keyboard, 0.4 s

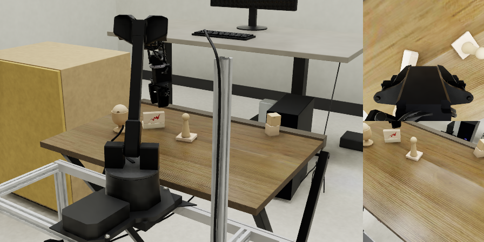R -61 363 1190, 6 100 0, 45 -2 -89, 38. Camera 449, 0 33 94, 100 0 0

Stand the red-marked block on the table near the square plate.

> a12 f8 w10 k1 e11 j2
